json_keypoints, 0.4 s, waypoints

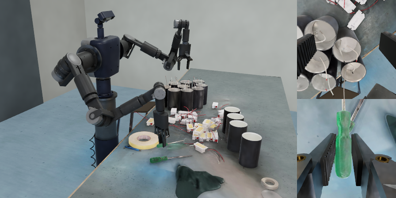R 541 -330 113, 4 9 -99, 90 -43 0, 18. L 468 392 356, -4 -2 -100, -66 -75 4, 74. Camera 958 -1669 885, -33 88 -34, 94 35 0
{"right": {"points": [536.0, -341.2, 231.9, 524.1, -322.1, 112.5, 558.7, -338.7, 112.6]}, "left": {"points": [472.3, 394.4, 476.1, 437.2, 357.0, 358.0, 498.9, 427.1, 354.4]}}

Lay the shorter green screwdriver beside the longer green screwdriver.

{"right": {"points": [517.6, -421.6, 187.9, 521.5, -387.3, 71.9, 547.0, -405.7, 71.6]}}
